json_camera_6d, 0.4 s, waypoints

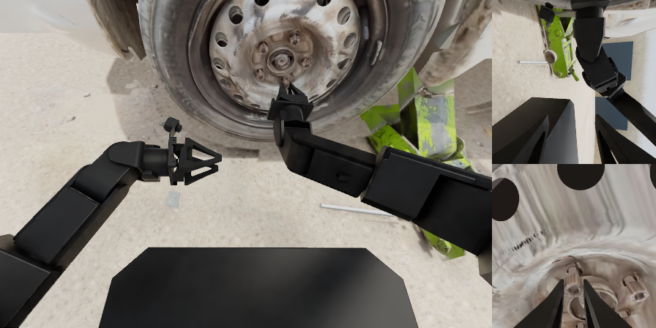R 105 -204 579, -2 -88 47, -99 -5 -13, 20. L -68 -1 467, 96 2 27, 25 -43 -87, 49. Base. Camera 761, 0 -50 -87
{"right": {"position": [0.105, -0.204, 0.579], "rotation": [-0.138, 0.472, 0.871, -0.990, -0.047, -0.131], "gripper": 0.020}, "left": {"position": [-0.068, -0.001, 0.467], "rotation": [-0.101, -0.905, 0.414, 0.249, -0.426, -0.870], "gripper": 0.049}, "base": [0.000, 0.000, 0.000]}

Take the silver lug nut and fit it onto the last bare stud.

{"right": {"position": [0.106, -0.210, 0.582], "rotation": [-0.424, 0.435, 0.794, -0.905, -0.195, -0.377], "gripper": 0.013}, "left": {"position": [-0.067, -0.001, 0.467], "rotation": [-0.100, -0.904, 0.415, 0.248, -0.427, -0.870], "gripper": 0.050}, "base": [0.000, 0.000, -0.002]}
